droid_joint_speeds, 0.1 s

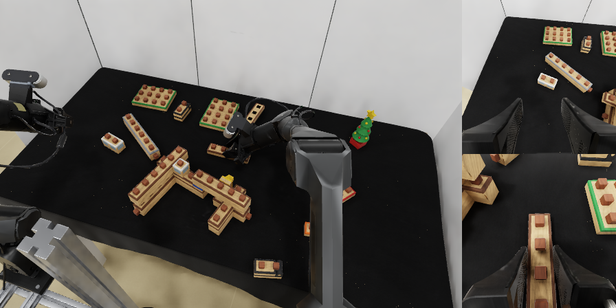R joints 21 143 -100 58 50 -109, 433 5 26, 0 71 -70, 100 0 1, 30. L joints 13 45 -31 -5 36 6, 231 353 225, 66 12 -74, 18 -98 0, 48. Camera -133 -193 736, 60 20 -77, 32 -95 0

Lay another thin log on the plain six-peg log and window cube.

[0.02, -0.03, 0.02, -0.06, -0.03, 0.06, 1.00, 0.00, 0.00, 0.00, 0.00, 0.00, 0.00, 0.52]
